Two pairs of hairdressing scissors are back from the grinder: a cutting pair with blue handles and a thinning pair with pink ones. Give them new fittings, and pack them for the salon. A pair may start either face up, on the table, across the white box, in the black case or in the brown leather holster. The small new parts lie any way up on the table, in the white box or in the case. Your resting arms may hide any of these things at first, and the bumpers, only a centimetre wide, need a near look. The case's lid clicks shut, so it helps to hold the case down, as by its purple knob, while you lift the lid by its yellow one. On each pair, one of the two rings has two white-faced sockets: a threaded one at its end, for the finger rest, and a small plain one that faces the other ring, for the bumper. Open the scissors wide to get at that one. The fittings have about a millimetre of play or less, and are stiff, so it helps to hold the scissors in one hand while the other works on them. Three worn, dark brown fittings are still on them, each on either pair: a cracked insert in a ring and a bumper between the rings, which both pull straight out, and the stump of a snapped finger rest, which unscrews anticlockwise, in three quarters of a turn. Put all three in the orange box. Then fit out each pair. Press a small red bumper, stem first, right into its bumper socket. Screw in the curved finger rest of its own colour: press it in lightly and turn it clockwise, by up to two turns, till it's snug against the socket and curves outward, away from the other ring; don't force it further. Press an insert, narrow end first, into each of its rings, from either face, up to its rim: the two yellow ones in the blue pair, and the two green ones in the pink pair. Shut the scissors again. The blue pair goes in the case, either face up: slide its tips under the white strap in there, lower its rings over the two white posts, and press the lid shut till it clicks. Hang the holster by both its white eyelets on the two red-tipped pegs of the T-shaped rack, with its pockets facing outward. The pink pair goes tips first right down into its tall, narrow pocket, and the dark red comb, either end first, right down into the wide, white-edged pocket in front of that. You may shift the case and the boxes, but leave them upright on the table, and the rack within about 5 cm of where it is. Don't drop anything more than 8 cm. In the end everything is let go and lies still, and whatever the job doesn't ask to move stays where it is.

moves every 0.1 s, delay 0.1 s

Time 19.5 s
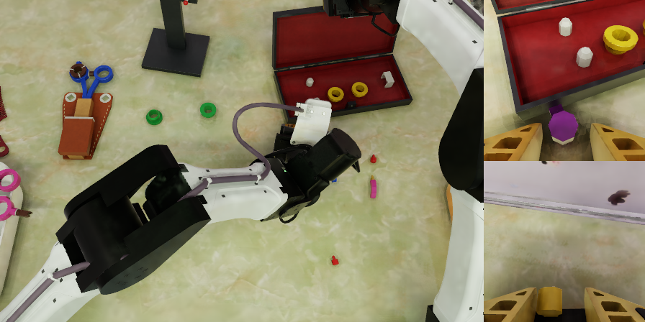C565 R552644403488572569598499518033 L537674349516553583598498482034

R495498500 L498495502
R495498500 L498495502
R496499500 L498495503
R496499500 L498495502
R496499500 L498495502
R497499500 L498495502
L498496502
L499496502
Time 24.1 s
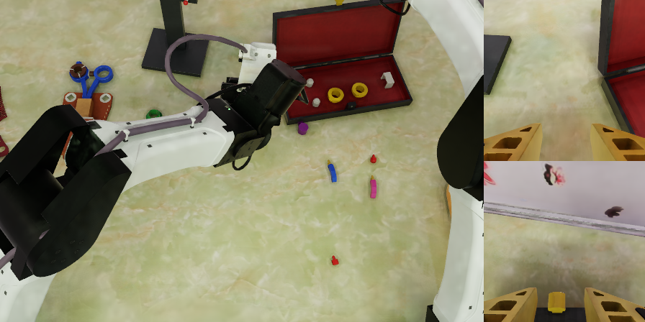C565 R551634403487571569598499520033 L503663365501561579600505494034

L428496507489504501500
L427489504490504500500
L426492497490504499500
L425499490489504499500
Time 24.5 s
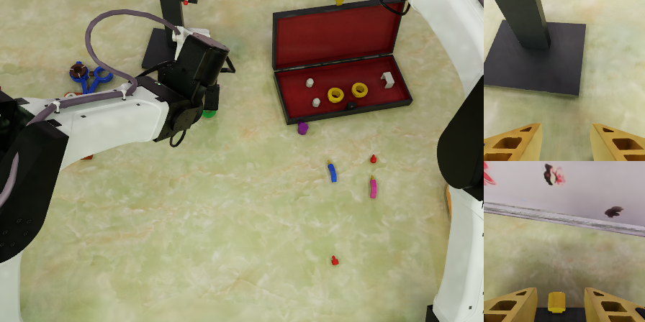C565 R551634403487571569598499520033 L480663370498568574600506498034

L426498481488504499500
L428490476488505498500
L431488469489505496500
L431491464490505495500
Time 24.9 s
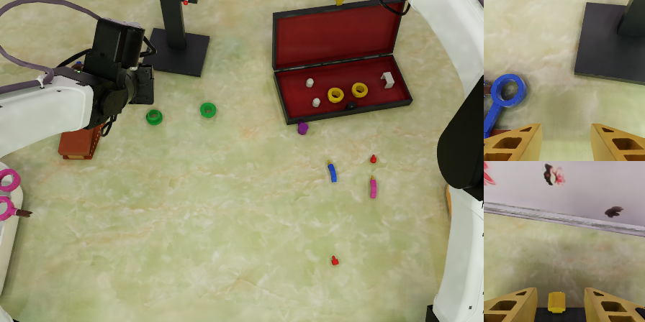C565 R551634403487571569598499520033 L449661367495575566600505503034

L446502463490505495500
L462510464491506495500
L488515473493508496500
L503516480495509496500
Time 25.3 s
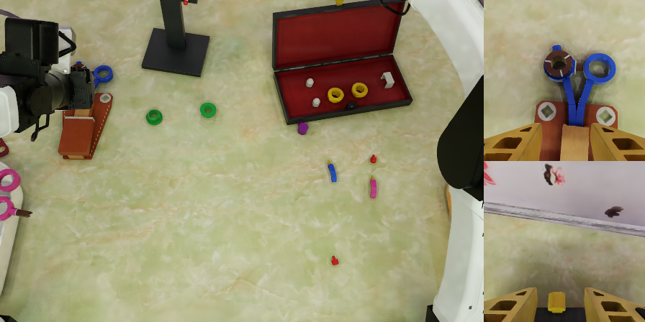C565 R551634403487571569598499520033 L430661360493578562600503507034

L510509488497508496500
L510504492499507496500
L509502494500506497500
L508502494500505497500
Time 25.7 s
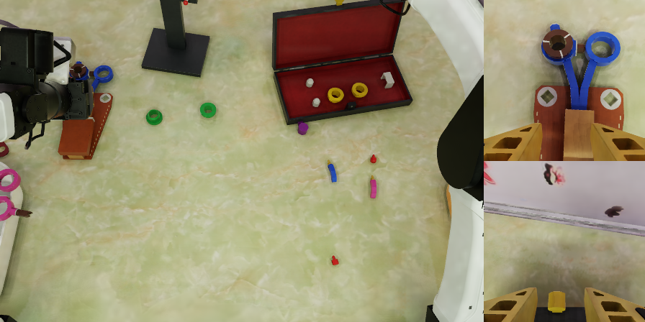C565 R551634403487572569598499520033 L430664358497580559600502503034

L508502494500505497500
L508501494500504497500
L507500495500504498500
L505496498501503498500
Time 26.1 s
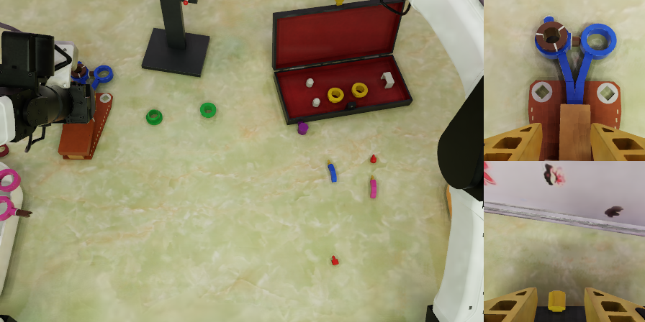C565 R551634403487571569598499520033 L431665356499581558600501501034

L502494500
L501494501
L500496501
hold
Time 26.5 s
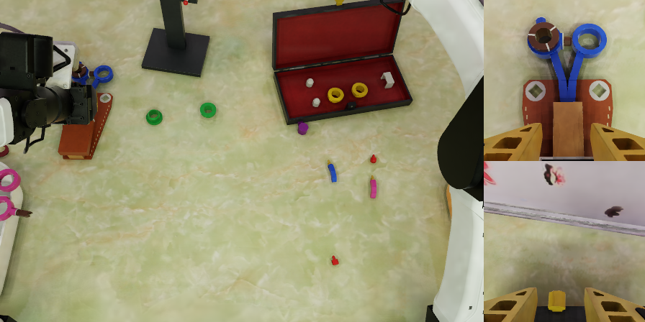C565 R551634403487571569598499520033 L433664356502580559600499498034

hold
hold
L500503507493499501500
L500505514487499501500
L501509521481499501500
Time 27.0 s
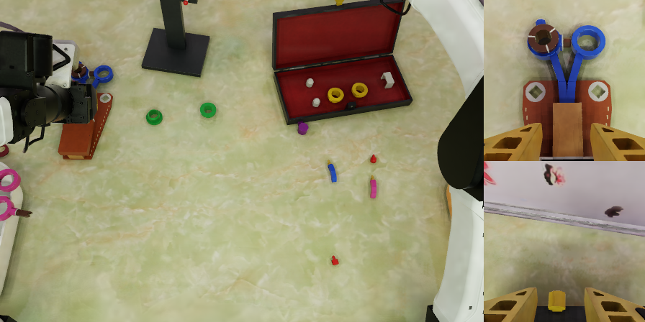C565 R551634403487571569598499520033 L433663357502581559600499498034

L501519518477498501500
L499527501477498501500
L498533490480498501500
L498533487484498500500
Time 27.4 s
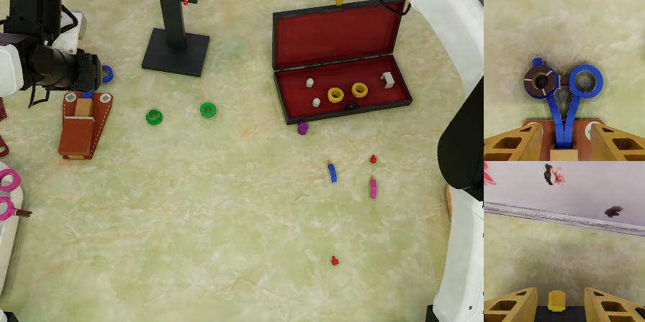C565 R551634403487571569598499520033 L434662367501586551600500498034

L498530493488498500500
L498526498491498500500
L498522500493498500500
L498520501494498500500
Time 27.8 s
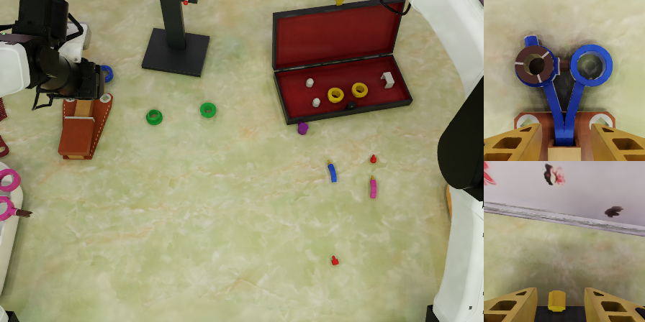C565 R551634403487571569598499520033 L433668365501590544600500498034

L498520502495498500500
L498519503495498500500
L498517504496498500500
L498513504497498500500
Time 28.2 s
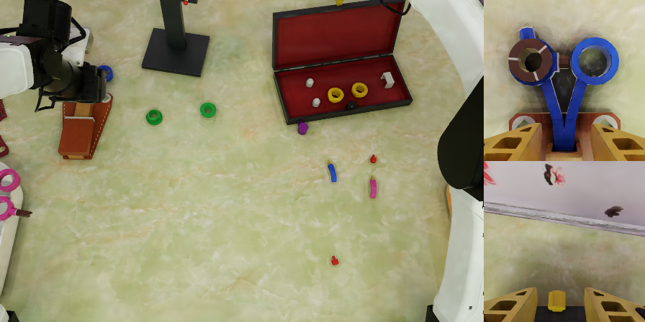C565 R551634403487571569598499520033 L433670365501591542600500498034

L499511504497498500500
L499510504498498500500
L498510504497498500500
L498511504497498500500
L498510502497498500500
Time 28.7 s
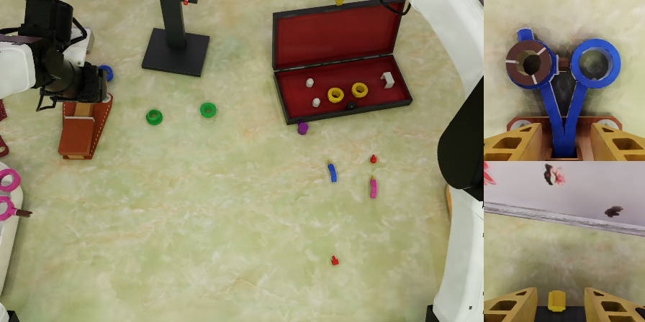C565 R551634403487571569598499520033 L433671366501591542600500498034

L498507498
L498503497
L498501498
L498501498
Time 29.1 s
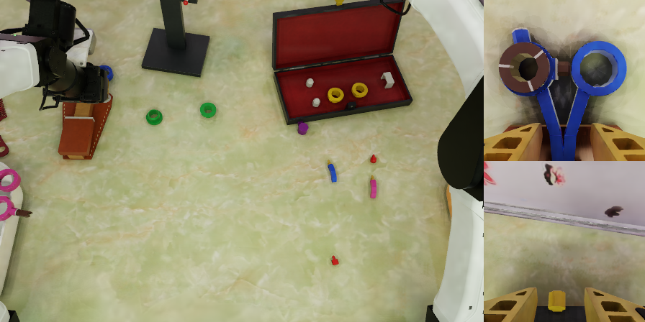C565 R551634403487571569598499520033 L434673367501591541600500499034

L498501497
L499502497
L499502497
L500502498
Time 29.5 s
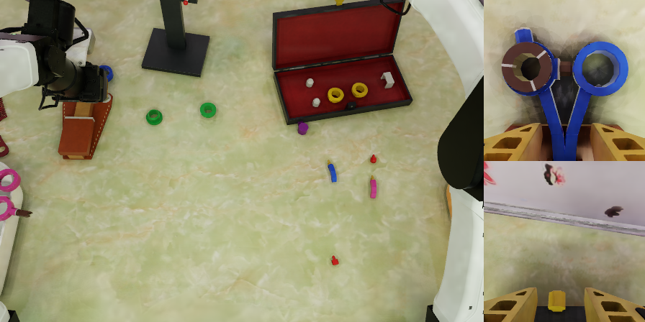C565 R551634403487571569598499520033 L433673367501592540600500499034

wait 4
L500501499
L499502499
L499502499
L499502499
L499502499
L499502499
L499502499
L500502499
L500502499
L500502499
hold
hold
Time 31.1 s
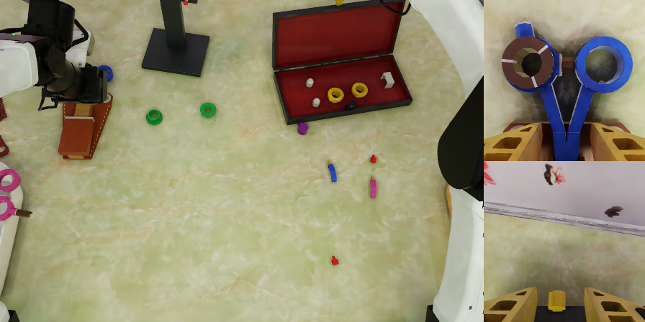C565 R551634403487571569598499520033 L433674366500592539600500500034

hold
hold
hold
L500500500501500500466
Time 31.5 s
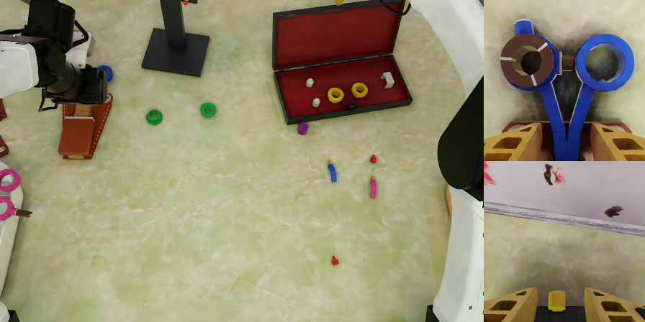C565 R551634403487571569598499520033 L433674366500592539600500500034

L500500500500500500467
L501500499500501500477
L501500499500501500477
L501500499500501500477
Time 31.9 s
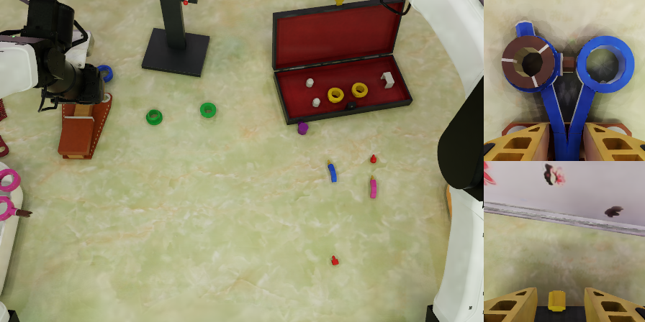C565 R551634403487571569598499520033 L433674366500592540600500500024

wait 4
L500500509
L501500520
L501499530
L500499536
L500500534
L499500532
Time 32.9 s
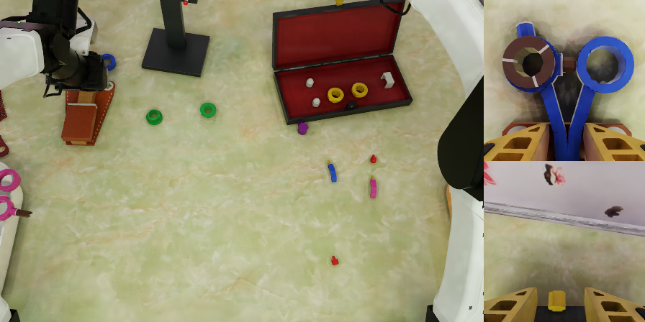C565 R551634403487571569598499520033 L433674375500591541600500499024

L499500532
L498501531
L498501528
L498501523497499500490
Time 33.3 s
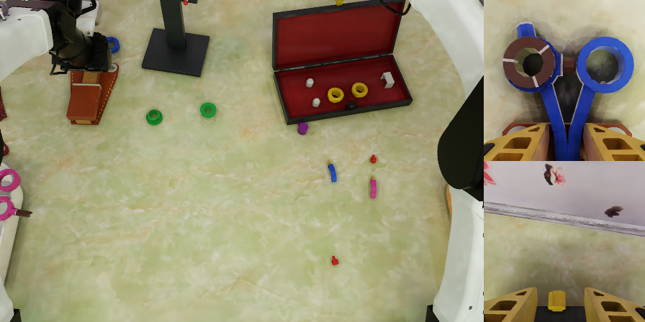C565 R551634403487571569598499520033 L434674387500591542600500499025

L497501519497499500490
L497501511497499500490
L497501508497499500490
L497501507
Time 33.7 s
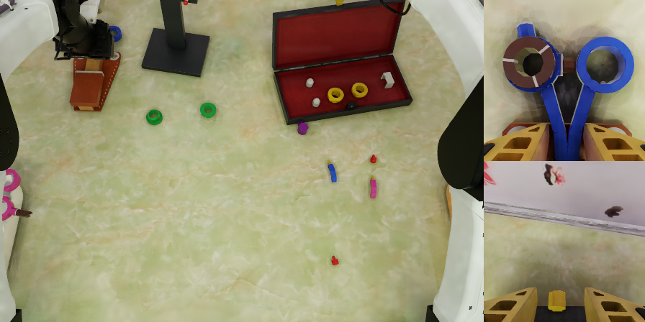C565 R551634403487571569598499520033 L434674392500591542600500499024

L497501510
L497501510
L497501509
L497501508
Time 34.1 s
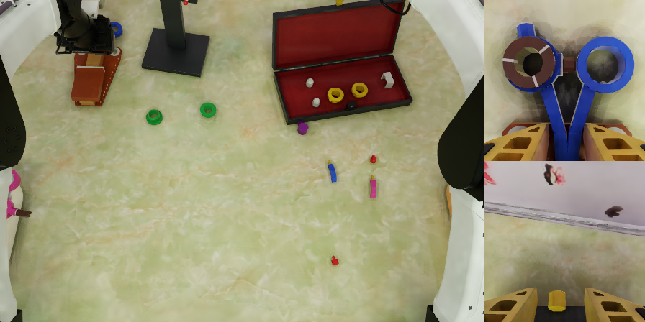C565 R551634403487571569598499520033 L434674395500591541600500499024

L497501506
L496501504
L496502501
L496501501
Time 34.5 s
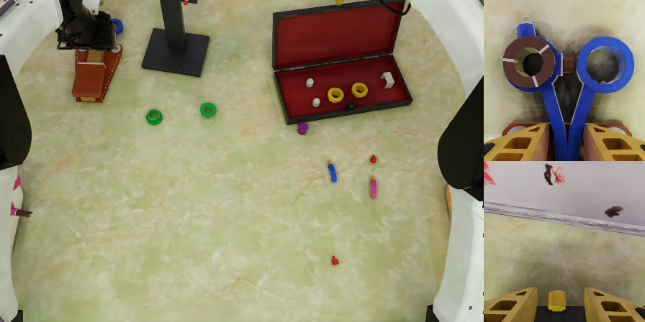C565 R551634403487571569598499520033 L434674397500591541600500499024

L496502501
L497501501
L497501500
L497502499
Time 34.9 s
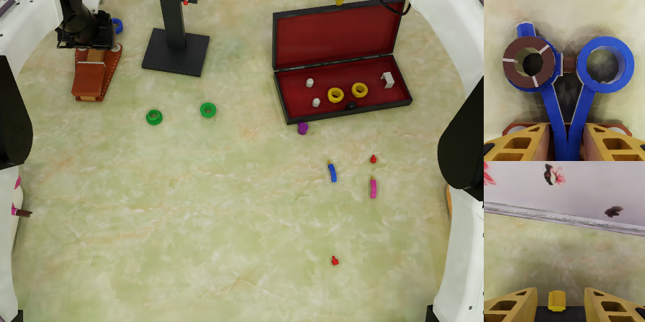C565 R551634403487571569598499520033 L434674397500591540600500499024

L498501499
L498501499
L498501499
L498502499
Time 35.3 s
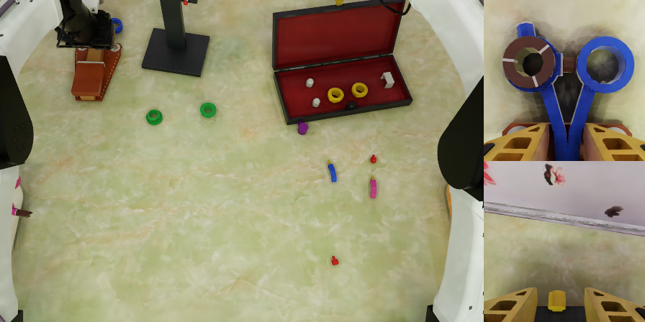C565 R551634403487571569598499520033 L433674397500592540600500499024

L499501499
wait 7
L500480499
L500459499
L506449493500504500490
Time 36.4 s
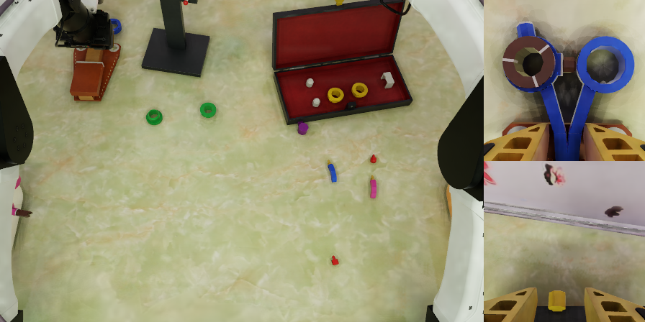C565 R551634403487571569598499520033 L433673396500592538600500500024

L514442488503508500490
L531454470502517500490
L545454456502525500490
L558448448506533499490
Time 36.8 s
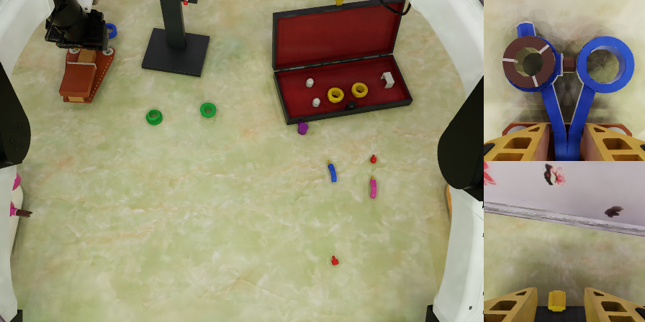C565 R551634403487571569598499520033 L432671388500596528600501495024

L570443452511539497490
L574452453513542495490
L572463454513543495490
L570471452512547494490
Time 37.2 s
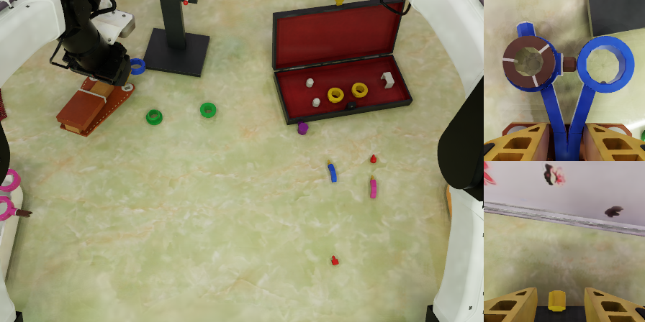C565 R551634403487571569598499520033 L451665364511597520591499458024

L569473451511551493490
L570471450512554491490
L570470449512556489490
L571472445511558488490
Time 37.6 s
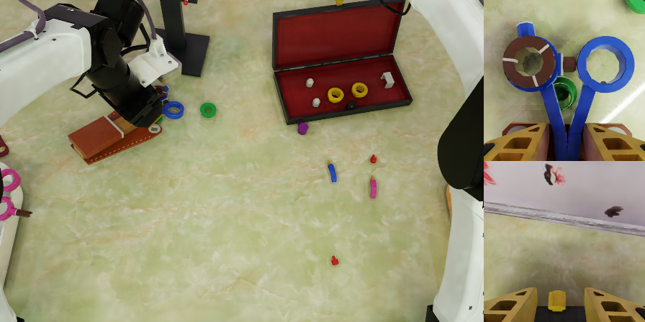C565 R551634403487571569598499520033 L468666346521597510561494421024

L571475442510560487490
L569486442509559486490
L566494442507558485490
L556498453506550485490
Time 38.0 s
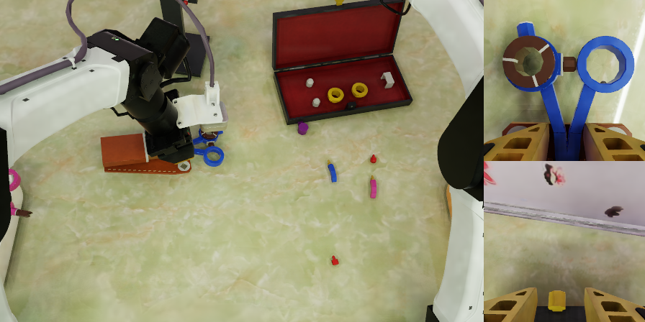C565 R551634403487571569598499520033 L484667331530595498516493402024

L548500464506542485490
L532500477505528488490
L521499486503517491490
L515494491503510492490
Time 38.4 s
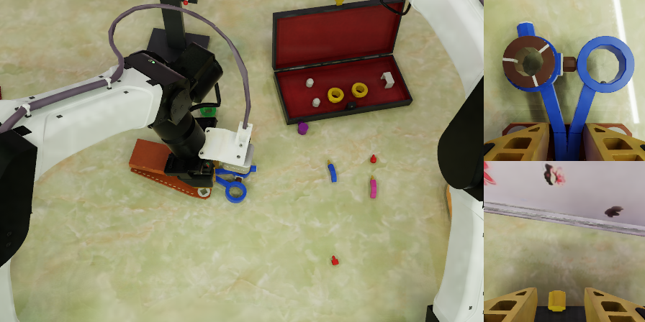C565 R551634403487571569598499520033 L495669322534593488480495402024

L514492493502507493490
L514492493502505493490
L514492493502505493490
L512492493501504494490
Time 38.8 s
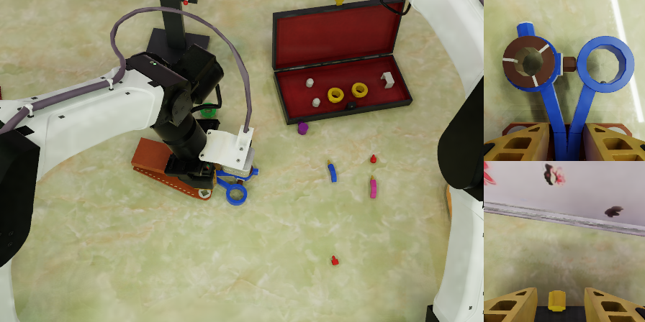C565 R551634403487571569598499520033 L496669321536592487475496403024

L509491495501503495490
L506491499502501496490
L502492501502500498490
L501492501
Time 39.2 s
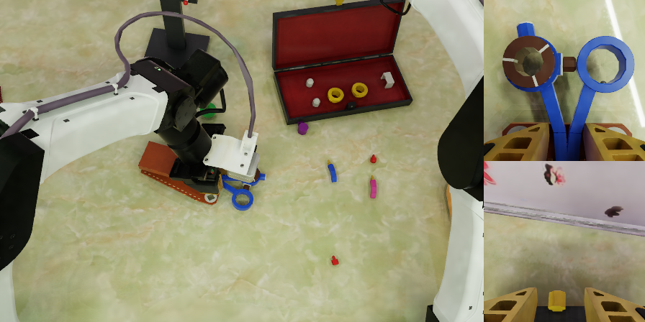C565 R551634403487571569598499520033 L498669320539591486472497404024

L500492502
L500493501
L500496501
hold
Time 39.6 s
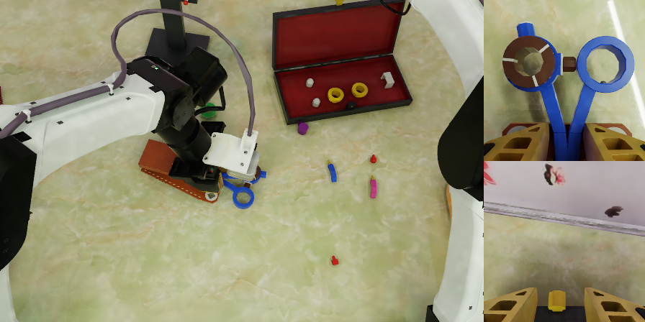C565 R551634403487571569598499520033 L498667320540591487472499404024

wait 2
L499507501
L500512501
L499516501
L499519500
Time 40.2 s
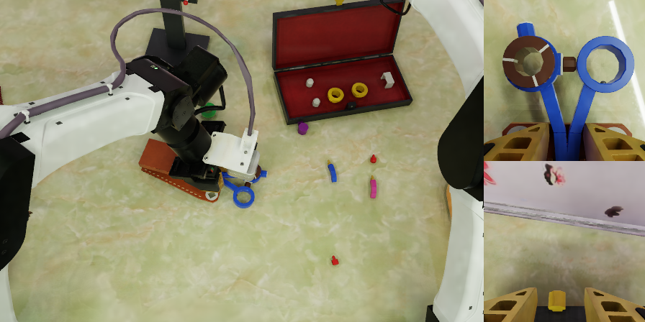C565 R551634403487571569598499520033 L499668320540591488472500404024

L499520500
L499519500
L499520500
L498522499
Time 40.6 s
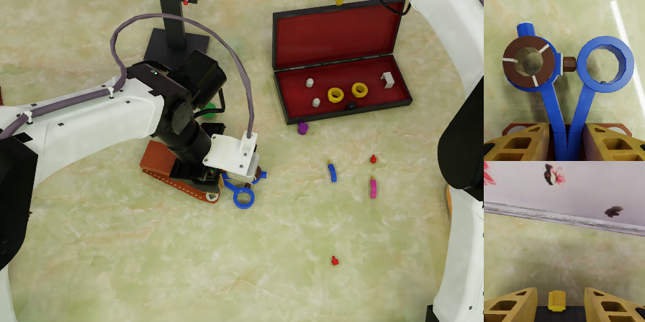C565 R551634403487571569598499520033 L499669320541591489472501404024

L498524499
L497523499
L497521499498500502490
L498520498498500502490
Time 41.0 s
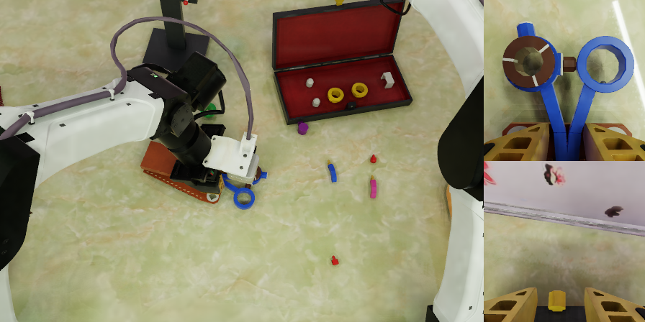C565 R551634403487571569598499520033 L499670321542590490472502404024

L497520498497500503490
L497519498497500503490
L497518498497500503490
L498516499498500502490
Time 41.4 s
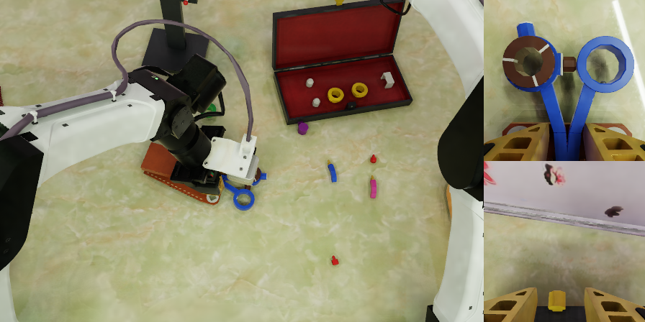C565 R551634403487571569598499520033 L499672320541591489472500404024

L498509499
L499504500
L499503500
L499503500
L499503500
L499503500
L499503500
L499503500
L499503500
L499503500
L499503500
L499503500
L499502500
L499501500
L499501500500500500514
L500501500500500500509
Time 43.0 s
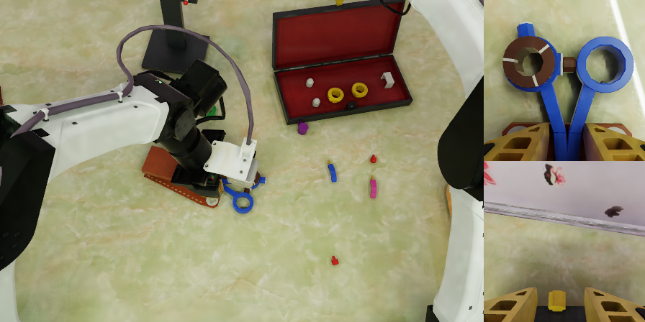C565 R551634403487571569598499520033 L499674320540591488472500404025

L499501500500500500507
L498501498
L497501498
L497501498
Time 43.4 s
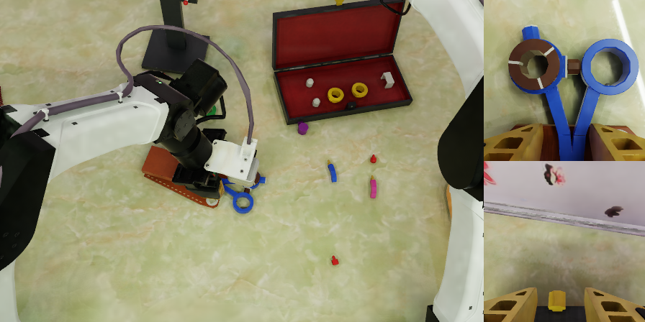C565 R551634403487571569598499520033 L499674321541590489472501404033

L497501498
R496485491497501500500 L497478498
R491470481494501500500 L498454499
R481469462489502499500 L495451500499500500500
R474480447485504499500 L494452504500500497500
R470511427478506497505 L475457507498500489500
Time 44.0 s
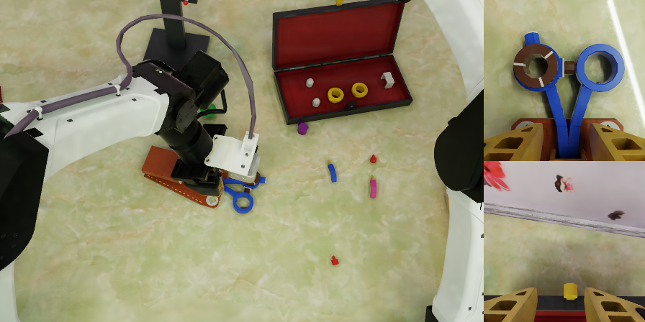C565 R545624396485575565598501521033 L499668320540591487471499404033

R471526418475508496505 L458459512495500482500
R475529416474509495505 L444470517494499475500
R477524421475510494500 L441483513492501472500
R479520423477511494500 L462499501494505476500
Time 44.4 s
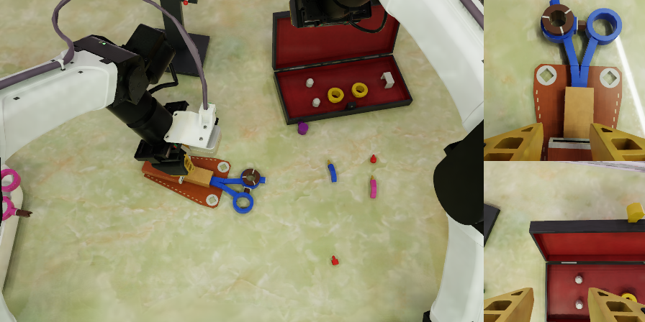C565 R533630375488587548598503520039 L484664327552584485476498403033

R481519420476511494500 L483508495496507481500
R481519418476511493500 L500509489496507487500
R482517419476511493500 L506501490497505491500
R484524423477511493505 L505496495499502495500
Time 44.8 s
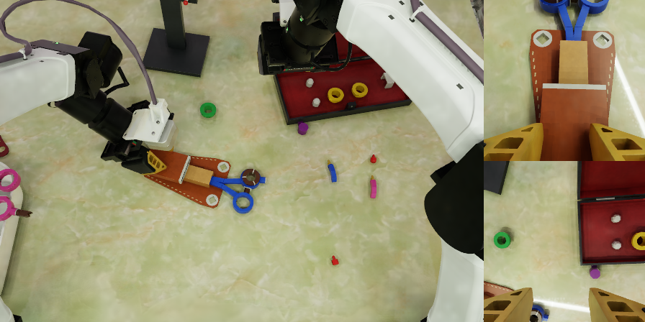C565 R521636352492595529599504515039 L475667328564575481473499404033

R487531426477510493505 L503496496498501496500
R490546435479509494500 L503496496498500497500
R491556444482509495500 L503496496498500497500
R493552458487508497500 L502496497498500498500
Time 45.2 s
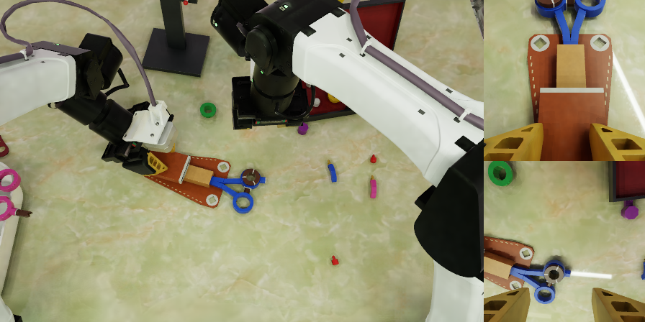C565 R515647332499600509600500509044 L475667328565573480471500404033

R491542474492507500500 L502496498
R491524489497505502500 L501497499
R495513496498504501500 L500497499
R498507497498503500500 L500498499
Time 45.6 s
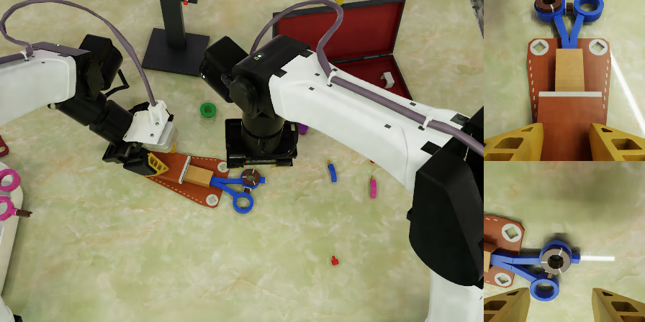C565 R512659323501600502600499505044 L476667327566572480471500404033

R501506496497502499500 L500498499
R502506495497502498500
R502507494497501498500
R503506494497501498500
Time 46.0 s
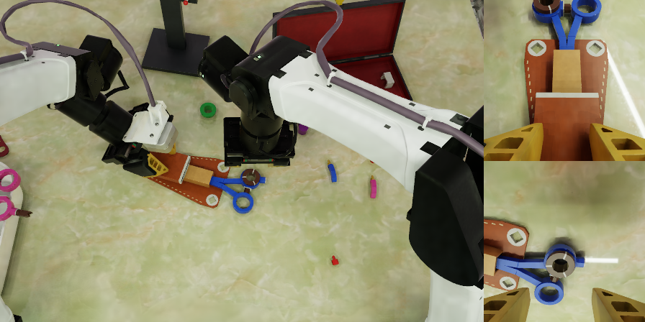C565 R512659324500600503600500504044 L476667327566572479471498404033

R503506495497501498500 L500498502
R503506496497500498500 L500499502
R503505496497500498500 L500498502
R503505497498500498500 L500498502
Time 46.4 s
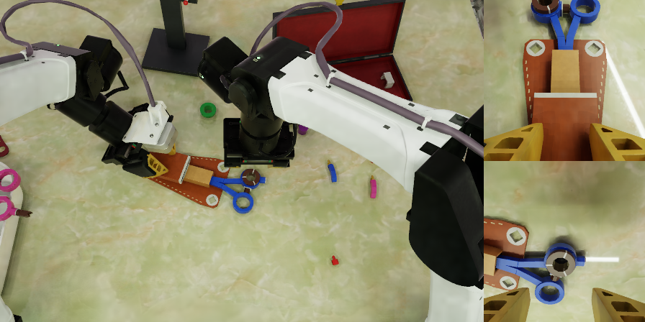C565 R512659323500600502600500503044 L476667326566572479471498404033

R503504497 L500499502
R503503497
R502502497
R502501498
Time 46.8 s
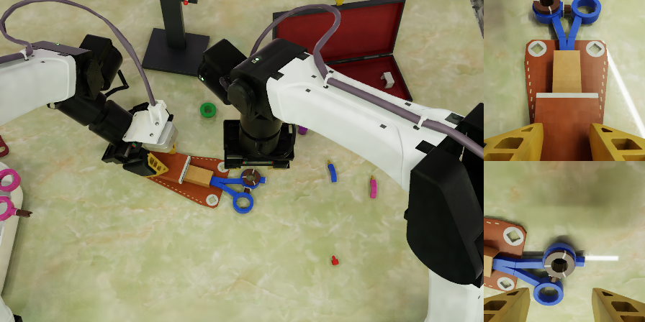C565 R512660323501600501600499503044 L476666327566572479471498404033

R502500498
R501500498
hold
hold
hold
